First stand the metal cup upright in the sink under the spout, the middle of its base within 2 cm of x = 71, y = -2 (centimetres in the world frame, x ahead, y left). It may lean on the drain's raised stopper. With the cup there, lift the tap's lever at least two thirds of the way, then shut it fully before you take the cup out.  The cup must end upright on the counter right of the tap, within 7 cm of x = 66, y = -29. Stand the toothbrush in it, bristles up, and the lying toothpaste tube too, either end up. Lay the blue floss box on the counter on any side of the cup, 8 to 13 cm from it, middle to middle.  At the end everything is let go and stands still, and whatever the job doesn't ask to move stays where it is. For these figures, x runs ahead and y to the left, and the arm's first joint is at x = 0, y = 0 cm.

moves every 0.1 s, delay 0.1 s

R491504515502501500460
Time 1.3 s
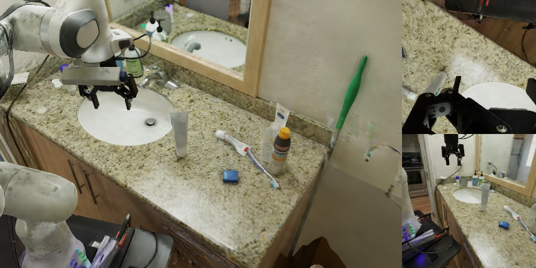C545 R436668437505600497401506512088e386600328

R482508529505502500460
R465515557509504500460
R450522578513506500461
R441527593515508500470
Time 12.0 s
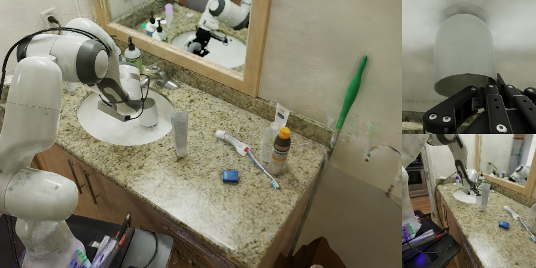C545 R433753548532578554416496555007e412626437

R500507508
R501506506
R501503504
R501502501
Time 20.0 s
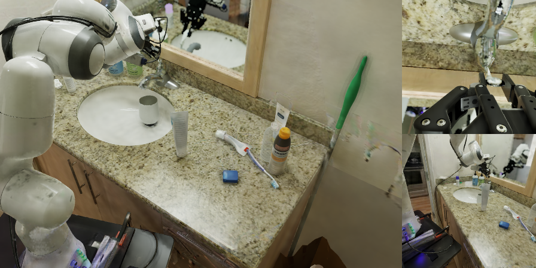C545 R451704558531582548415501553029e415609421

R478537470
R481536473
R483535477
R485534479
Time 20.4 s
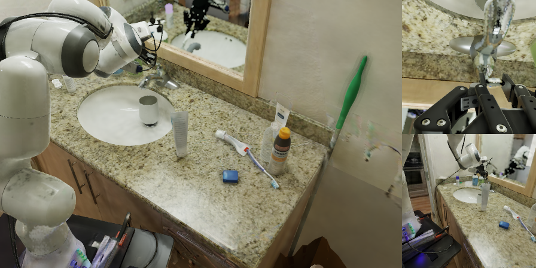C545 R447709553531582548415502553029e413608420

R486533481
R487532483
R488531484
R488530485
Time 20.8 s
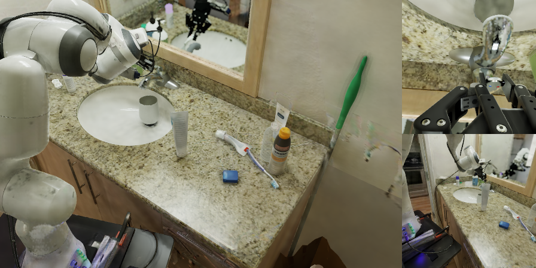C545 R445713550531583547415502553029e412607420

R488530485
R488530485
R488530485499500503490
R488530485499500503490
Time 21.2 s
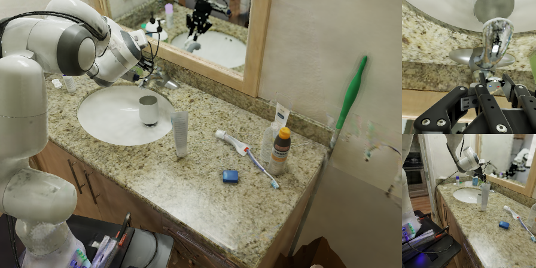C545 R445714550532582548415502553029e411607421

R488530485499500503490
R488530485499500503490
R488530485498500503490
R488530485498500504490
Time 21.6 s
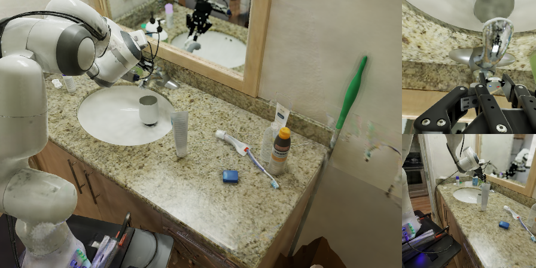C545 R445714550532581549415502553029e411607421

R488530485498500504490
R493518491498500504519
R498505497498500504519
R489500484498500504519
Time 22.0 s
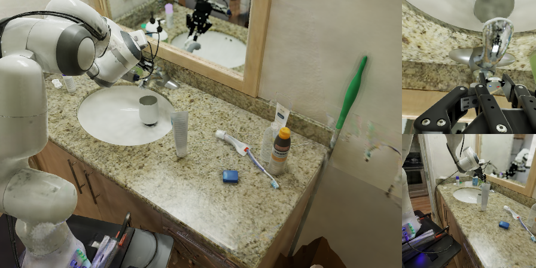C545 R445714550532581548415502553032e411607421

R482494471499499502513
R469489449
R458483431501500501500
R456495434503501502488
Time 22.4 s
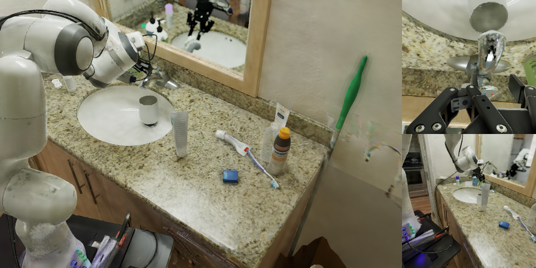C545 R440714545530583547415501552048e410605418

R459508443506501502488
R470523461507501503490
R478534476506501505500
R484539490506501505500
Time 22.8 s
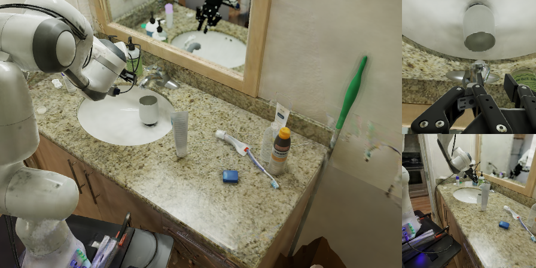C545 R429716533531581550415500553035e405600411

R487542500505501505500
R491545510505501505500
R495547519504500505500
R501550528504499505500
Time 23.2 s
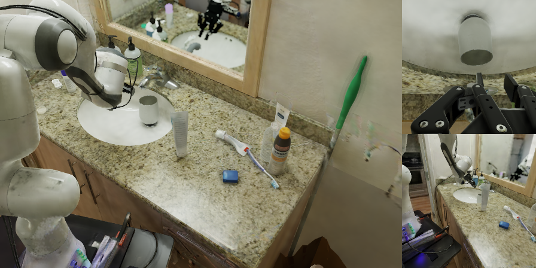C545 R427727532531579553416496554035e404604418

R507552534502499504500
R509547534501499504500
R510541532500498504500
R505527520500498505500
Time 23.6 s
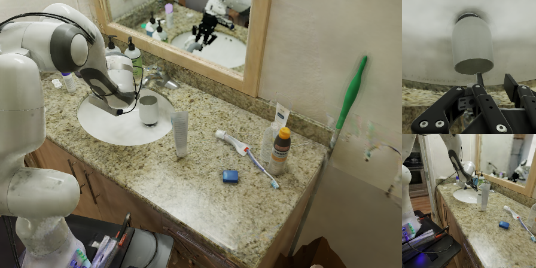C545 R430739540532578555416495555035e405613428

R500515510500498505500
R497507503500498505500
R495504499500498504500
R495504497500499504500
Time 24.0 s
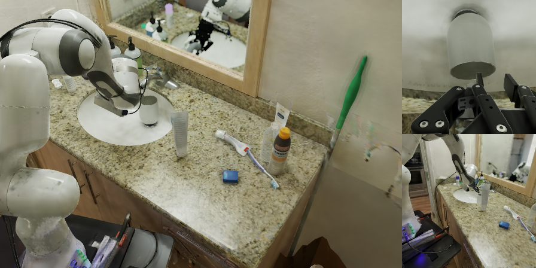C545 R432743545531577555416495554035e406619433

R495505495500499504500
R495505495499499504500
R497505495499499503500
R498504496
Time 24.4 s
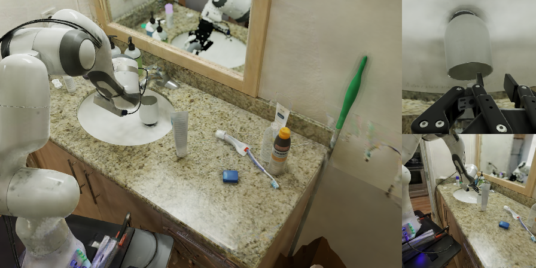C545 R431743545529578555416493554035e407619433

R499502497
hold
hold
hold
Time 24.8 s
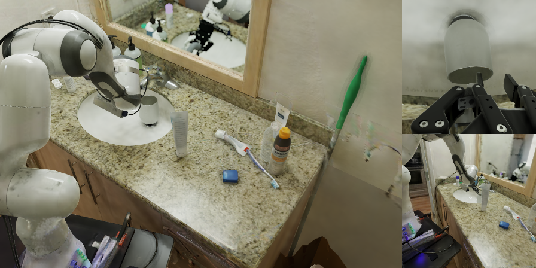C545 R430744544527579555416492553035e407620434

hold
R504507511502500497500
R507516522504501494500
R511525532505501493500
R513533538505502494500
R511528531503501496500
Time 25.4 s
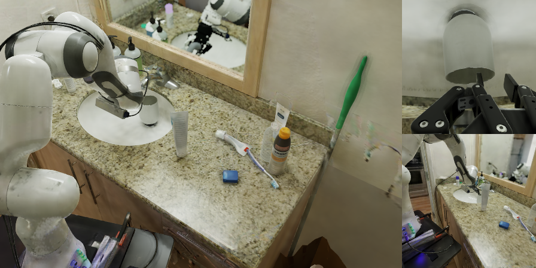C545 R432748548531576557416494553035e407623436

R509521522
R506510515
R504503510
R503499508501500499464
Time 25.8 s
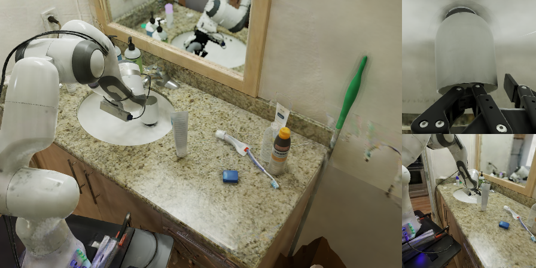C545 R434754553532575558416495554035e409630440

R503499506501500499464
R503500505501500499467
R502501504501500499477
R494493491500501499486
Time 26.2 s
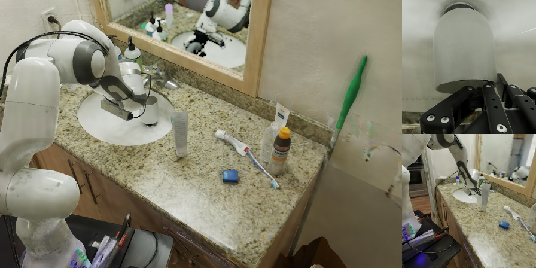C545 R434754554532575558416495553010e409630440

R486485478500501499493
R473476455500501500493
R463467433500501500493
R464450420500503499493
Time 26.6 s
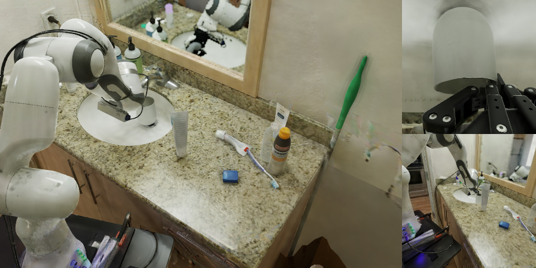C545 R430753550531575559415494553007e408627438

R469435415500505498493
R487416423501508497493
R502404431502510496493
R522396444501513496493
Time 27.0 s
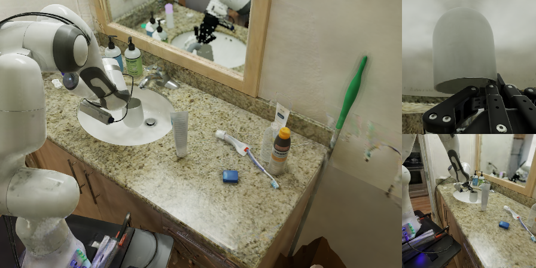C545 R420739535532574559417492555007e404610425

R537394452501515495493
R554405459500517495493
R563419462500519496493
R578446469500522497493
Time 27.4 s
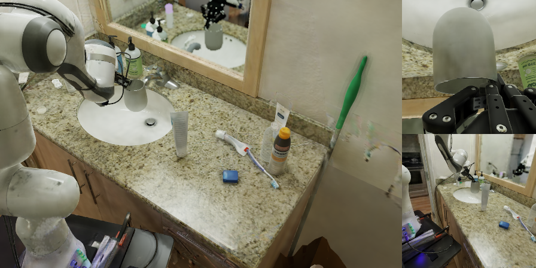C545 R431709527543571556426493567007e402596405

R589467476500524498493
R595490485500524498493
R597504494501524498493
R595510503501523498493
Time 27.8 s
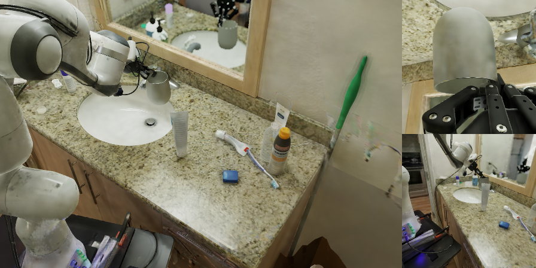C545 R458698521558568545444493582007e404593398

R592513510502523499493
R582516513502521499493
R574518514503519499493
R552528511502514500493
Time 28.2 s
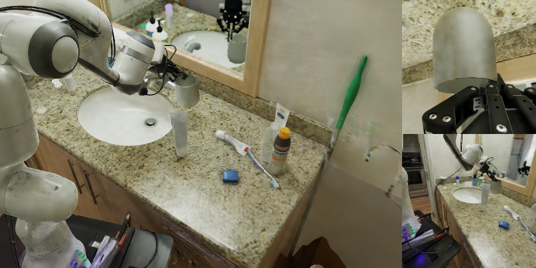C545 R485701521568566533462493592007e410599408

R534536509502510500493
R515536506501506500493
R502531505501502500493
R499516504
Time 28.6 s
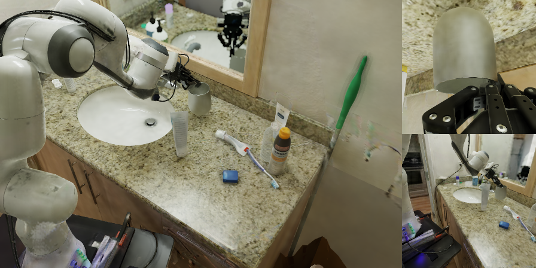C545 R495712522570566527471492595007e414605417

R498503503
R499495503
R500494502
R500494501
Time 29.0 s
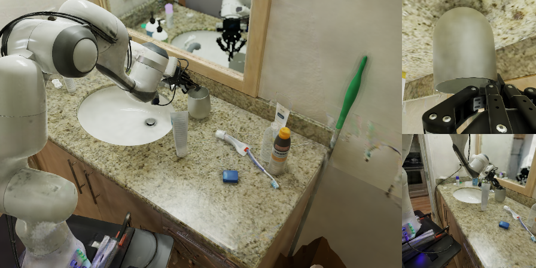C545 R495716523571566527471492596007e414607419

R500495500
R500495500
R499496499
R499497499
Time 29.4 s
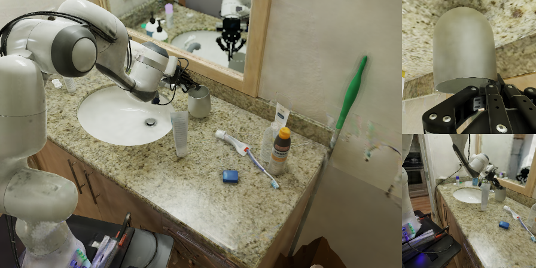C545 R495715523571565527471492595007e414607420

R499498499
R499498498
R499498498
R499498498
R499499498
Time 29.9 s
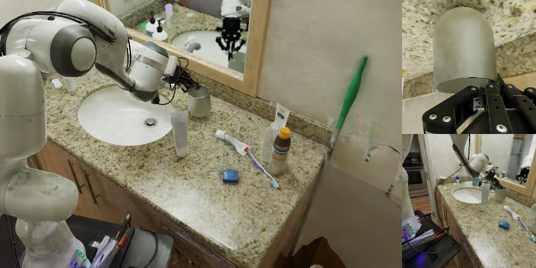C545 R495714524571565527471491595007e414607420

R499500498
R499501498
R499501498
R499501498
R499501498
R499501498
hold
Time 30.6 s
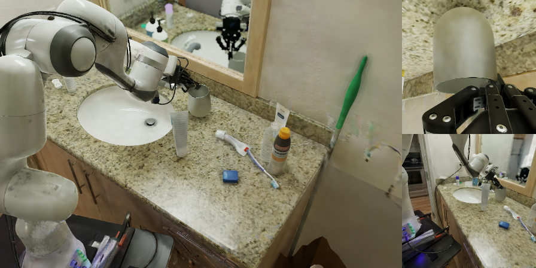C545 R495714523571565527471491595007e414607419

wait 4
R500504500
R500508500
R500508500500500500529
R501508501500500500529
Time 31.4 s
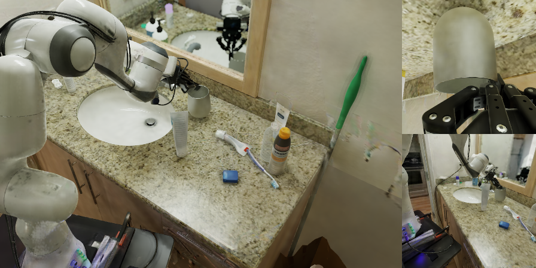C545 R494715523571565527471492595007e414607419

R501506502500500500529
R501506502500501500519
R492493498500501501510
R482480494
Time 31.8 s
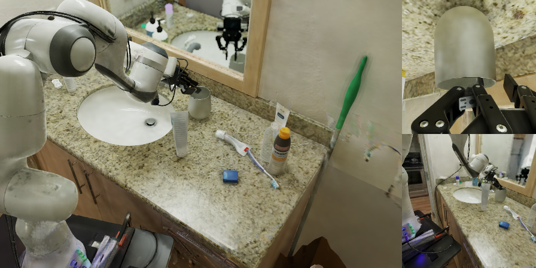C545 R494715522571565527470492595035e413606418

R475457484500504504517
R471438473500507508517
R488438464499512514514
R505447457498516518505
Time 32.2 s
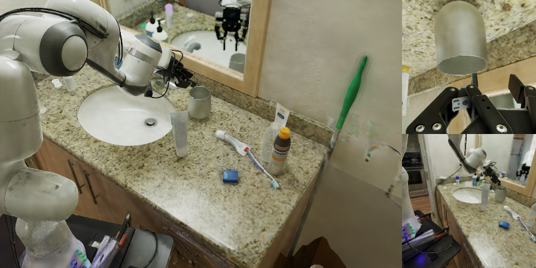C545 R489703521569567527475488596050e411601412

R521472452497519523500
R529494452497521527500
R531517453497522530500
R532529456498524532500
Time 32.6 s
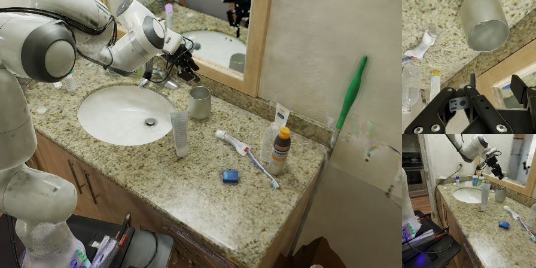C545 R496692507557581514499484599052e411595401

R534540459499525534500
R537547462500527535500
R539556466500526535500
R540563469501526535500
